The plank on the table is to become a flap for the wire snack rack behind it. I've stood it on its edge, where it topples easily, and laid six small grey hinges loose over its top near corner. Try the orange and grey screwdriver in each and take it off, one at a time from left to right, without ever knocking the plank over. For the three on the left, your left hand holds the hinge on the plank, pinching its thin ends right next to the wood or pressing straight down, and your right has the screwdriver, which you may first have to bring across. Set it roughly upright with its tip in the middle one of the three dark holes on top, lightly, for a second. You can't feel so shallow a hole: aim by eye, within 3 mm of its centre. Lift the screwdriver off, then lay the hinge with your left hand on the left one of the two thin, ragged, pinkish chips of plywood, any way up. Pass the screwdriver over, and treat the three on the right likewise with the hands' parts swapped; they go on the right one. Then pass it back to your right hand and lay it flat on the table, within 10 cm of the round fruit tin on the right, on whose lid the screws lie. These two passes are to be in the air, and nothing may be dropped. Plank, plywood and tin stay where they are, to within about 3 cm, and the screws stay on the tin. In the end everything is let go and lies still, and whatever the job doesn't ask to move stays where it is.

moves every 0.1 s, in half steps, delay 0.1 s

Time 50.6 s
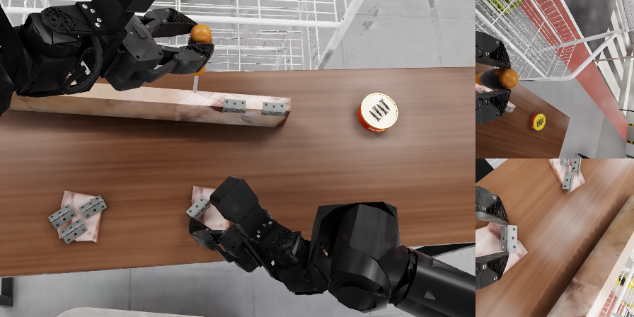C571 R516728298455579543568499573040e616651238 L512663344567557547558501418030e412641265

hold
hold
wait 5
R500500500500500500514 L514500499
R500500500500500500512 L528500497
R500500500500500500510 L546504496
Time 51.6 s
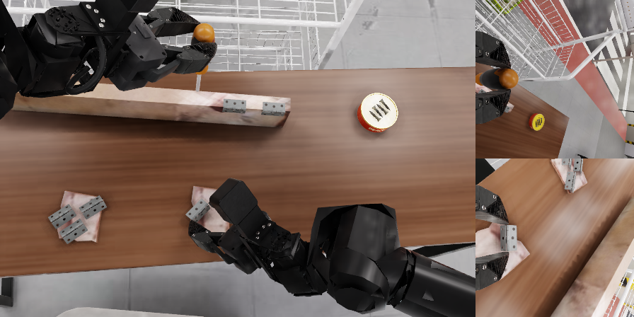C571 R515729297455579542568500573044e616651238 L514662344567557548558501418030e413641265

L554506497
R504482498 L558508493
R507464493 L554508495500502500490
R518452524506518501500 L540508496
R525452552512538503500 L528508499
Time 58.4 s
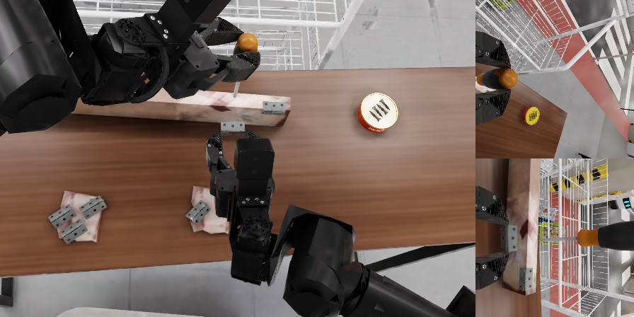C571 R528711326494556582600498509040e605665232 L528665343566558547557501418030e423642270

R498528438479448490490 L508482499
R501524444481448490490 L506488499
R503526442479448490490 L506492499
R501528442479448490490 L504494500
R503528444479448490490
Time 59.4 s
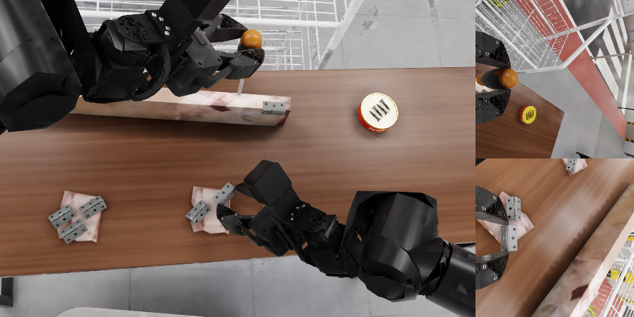C571 R527726304455578543568498573040e622644237 L529663343567557547557501418030e424641270

R497514488
R497504492
R499504492
R499504492
R499504494
R500502496
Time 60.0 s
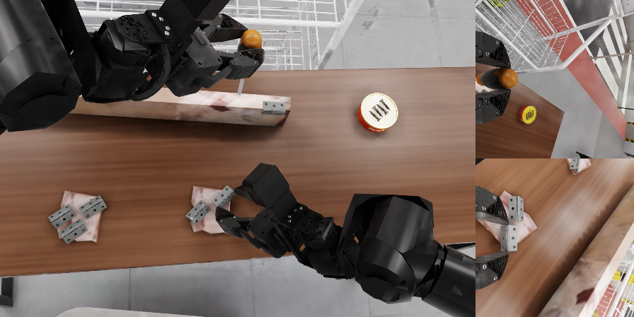C571 R527728303455579543568499573040e621645236 L529663343567557547557501418030e424641270

hold
hold
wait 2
R500500500500500500514 L518502496502506498490
R500500500500500500512 L533504493502514498490
R500500500500500500510 L549510488502520498490
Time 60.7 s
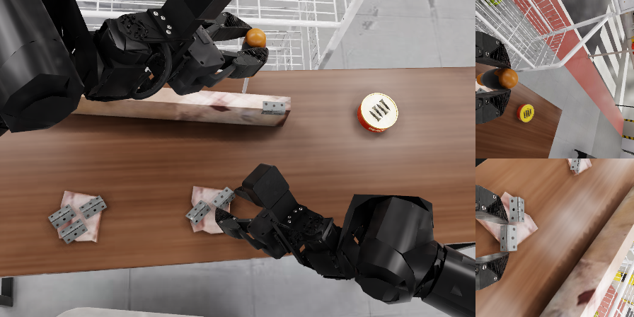C571 R526729303455579542568499573044e622645236 L532662343570555546554501416030e424641271

L555510489504522496490
R504482498 L545510488504518496490
R508464495 L531512491502514498490
R522452520506520501500 L516508497500506500490
R532452543512538503500 L504506500
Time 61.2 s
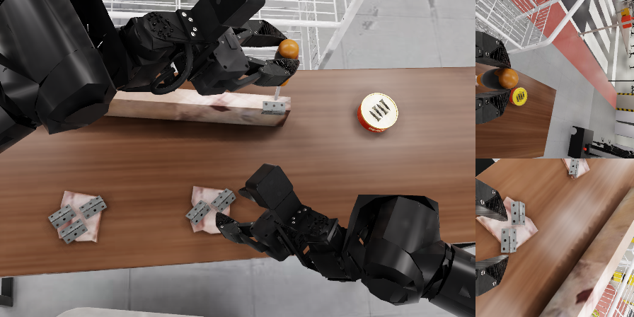C571 R528725303456579544570500571050e623643236 L543663341578551535541501409030e427639272

R537462551514546505500 L498504500
R537468557517552507500 L498504500
R537470559517554509500 L498504500
R533472555515552509500 L498504500
R537472559515554507500
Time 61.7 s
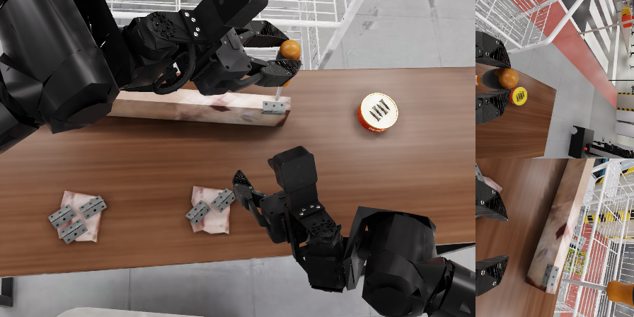C571 R538715317478569569594496533050e622646232 L543663341578552535541501409030e427639273

R535472559515554509500
R526482562519540508500
R520494564518528504500 Le492490503
R515506551514514501500 Le492488503
R504508540512504501500
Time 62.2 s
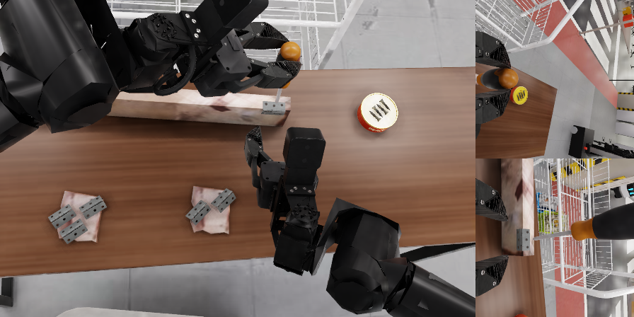C571 R545710332502557582600500498050e614657231 L543663340578552535541501409030e427639273

R502506522506502499500
R501504508
hold
hold
hold
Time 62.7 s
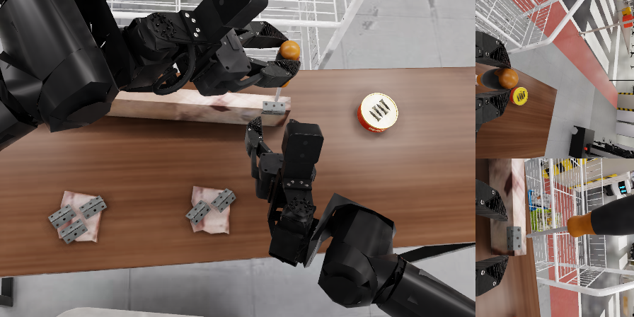C571 R546711335503553584600500497050e611659232 L543663340578552535541501409030e426638273

hold
hold
R501504508 L502504504
R501508516500498500500 L505508506
R502510518 L504514502
R501508516 L504516500
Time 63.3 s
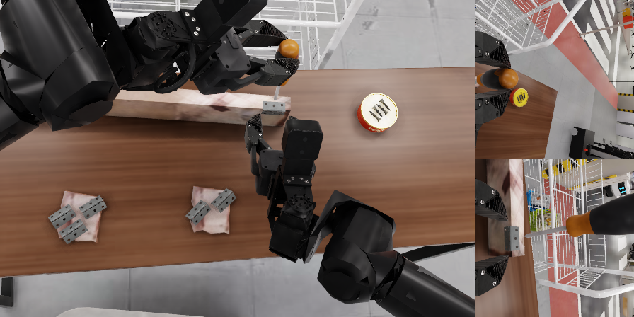C571 R546712337502553585600500497050e611660232 L543664342578552536541502409030e426638273

R499508514 L504518498
R501508512 L502516498
R501506508500498500478 L502510496
R500502502500498500478 L502504498
R500500500500500500483
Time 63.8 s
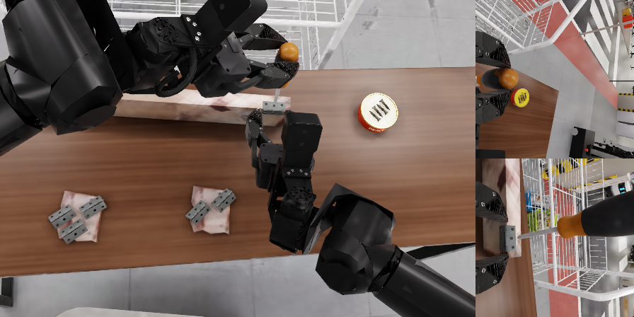C571 R546714340502553585600500498043e610660233 L543667342578552536541502409030e427639273

R502500500500500498490
R502500500500500500490
R502500500500500500490
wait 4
L500506500
L500512500
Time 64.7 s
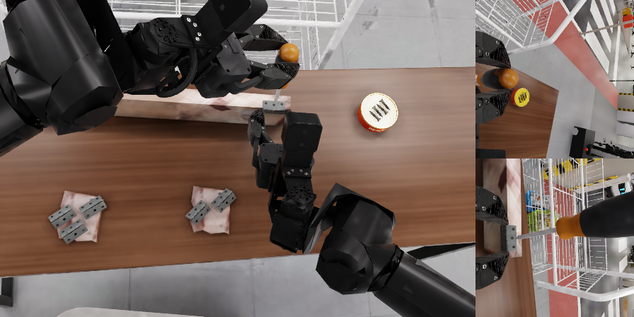C571 R546714340502553585600500498040e610660233 L543667342578552536541501409030e427639272

L500512498
L498510500
L498508502
L498510500
L498508500
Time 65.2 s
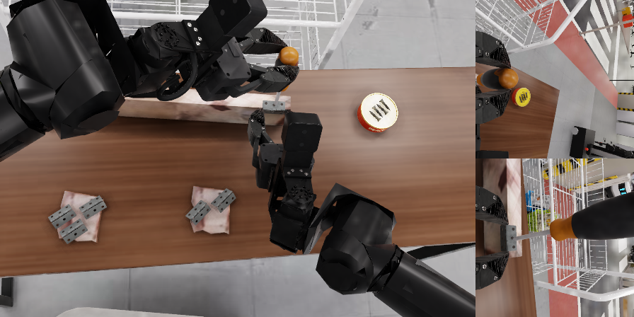C571 R546714340502553585600500498040e610660233 L544669341578552535541501409030e427640272

L496504502
L496504500
L496504500
L496504500
L496504500
L498504500
L498504500
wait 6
L498498500
L498492500
L500478500
L500462502
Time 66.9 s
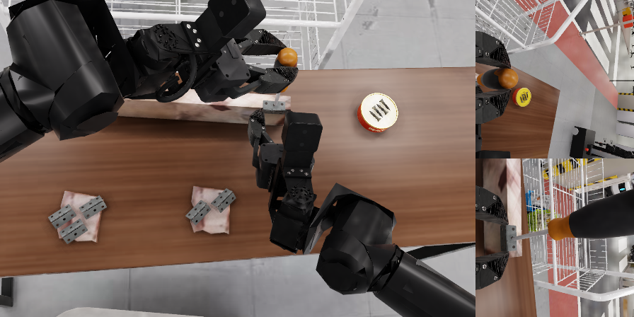C571 R546714340502553585600500498040e610660233 L543670341578552535541501409030e426640272

R499492492 L504454502
R499484484 L508450501504502496490
R496482460 L510466499
R497486440 L508476499
R479500420494484497490 L508480499
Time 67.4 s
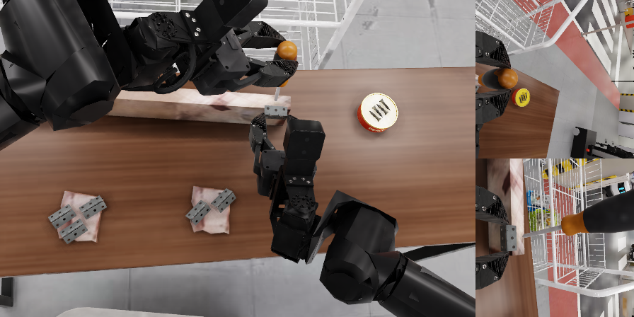C571 R546711335502553585600500497040e612658231 L542665341577553535541501409030e427638273

R464512409488470495490 L508480501
R456518412483458493490 L508480501
R452524418481452492490 L508482499
R453524424481452490490 L506486499
R453522426481452492490 L504492500e496488502
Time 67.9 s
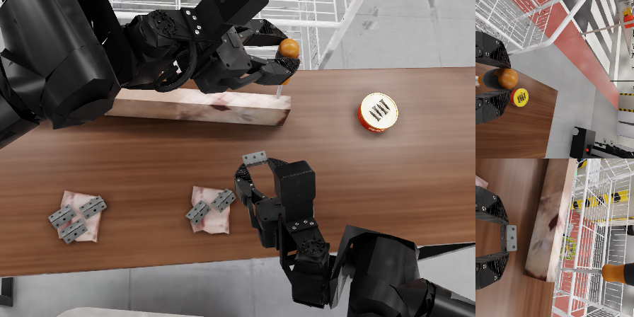C571 R536715314480564574596496529040e621649228 L543664341577552536541501409030e427637273

R451522428481452492490 L504494500e494488503
R455522428481452492490 L496502504
R456520432483456493490 L498504500
R462520439485460491490 L498504500
R472526460491472495490
